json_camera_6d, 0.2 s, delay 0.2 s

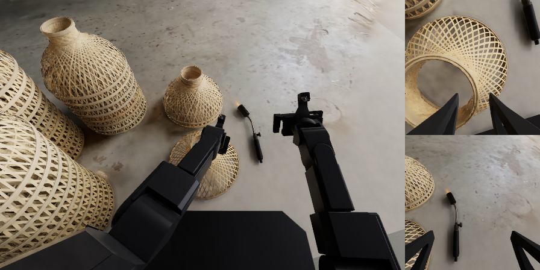R 314 -69 639, 11 -45 88, 99 -6 -16, 99. L 54 47 740, 11 27 96, 95 27 -18, 40. Base. Camera 888, 0 -50 -87
{"right": {"position": [0.314, -0.069, 0.639], "rotation": [-0.127, -0.890, -0.438, 0.985, -0.063, -0.158], "gripper": 0.099}, "left": {"position": [0.054, 0.047, 0.740], "rotation": [0.301, -0.927, 0.224, 0.948, 0.265, -0.178], "gripper": 0.040}, "base": [0.000, 0.000, 0.000]}

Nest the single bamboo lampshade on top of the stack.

{"right": {"position": [0.314, -0.069, 0.639], "rotation": [-0.127, -0.890, -0.438, 0.985, -0.063, -0.158], "gripper": 0.099}, "left": {"position": [0.051, 0.056, 0.754], "rotation": [0.321, -0.920, 0.227, 0.943, 0.288, -0.164], "gripper": 0.040}, "base": [0.000, 0.000, 0.000]}
